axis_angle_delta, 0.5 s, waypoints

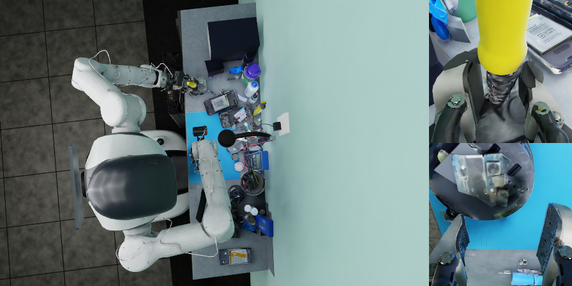R 264 78 76, 0 1 -100, 100 1 0, 62. L 257 417 78, 95 -26 -14, -29 -93 -21, 27. Camera 276 14 1510, 3 8 -100, 99 -12 2

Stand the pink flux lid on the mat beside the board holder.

right position: 5.2 -5.9 -1.2; rotation: -0.14 -0.64 -0.75 2.5; gripper: 6.3
left position: 0.0 0.0 2.6; rotation: -0.14 0.04 0.99 0.2; gripper: 0.0
